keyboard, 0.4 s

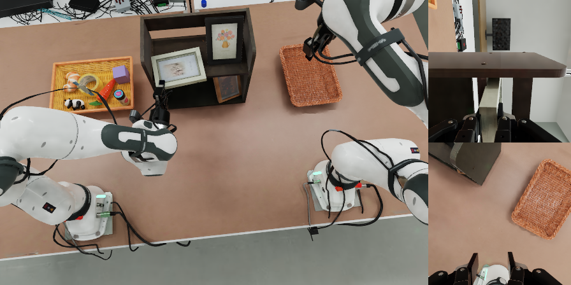R 294 639 487, 0 100 0, 80 0 60, 43. L -207 846 505, 3 -1 100, -1 -100 -1, 21. Camera 1113, -1 95 31, 100 1 0

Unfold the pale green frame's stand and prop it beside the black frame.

R> x1 L> d10 r34 s42 q1 l1 x21
